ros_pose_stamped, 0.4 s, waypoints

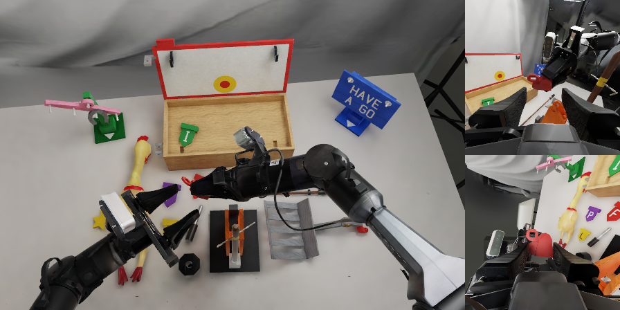R 324 63 278, 6 91 -41, 18 -41 -89, 41. L 301 105 272, 55 -83 -8, -82 -55 15, 61. Camera 94 30 899, 43 -4 -90, -9 -100 0
right_pose: {position: {x: 0.3238, y: 0.0626, z: 0.2775}, orientation: {x: -0.837, y: -0.059, z: -0.076, w: 0.539}}
right_gripper: {position: 0.0410}
left_pose: {position: {x: 0.3014, y: 0.1047, z: 0.2716}, orientation: {x: 0.671, y: -0.298, z: 0.571, w: 0.368}}
left_gripper: {position: 0.0612}

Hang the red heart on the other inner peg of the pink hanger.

right_pose: {position: {x: 0.3186, y: 0.0644, z: 0.2819}, orientation: {x: -0.832, y: -0.065, z: -0.074, w: 0.545}}
right_gripper: {position: 0.0000}
left_pose: {position: {x: 0.3040, y: 0.1061, z: 0.2683}, orientation: {x: 0.675, y: -0.295, z: 0.570, w: 0.364}}
left_gripper: {position: 0.0619}
